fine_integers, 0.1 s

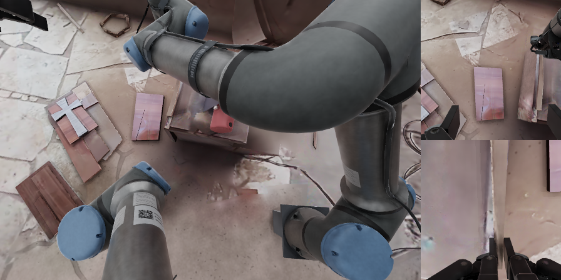R 616 177 235, 3 0 -100, 9 100 0, 9. L 378 371 610, 49 -1 -87, 2 -100 3, 87. Camera 107 4 841, 29 4 -96, 6 -100 -3
61582,17661,23535,1360,31087,-19,901,37792,37080,61026,30218,390,7839,8708

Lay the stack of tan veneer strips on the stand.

61619,17565,23050,1389,31091,-28,0,37793,37081,61028,30218,390,7839,8708
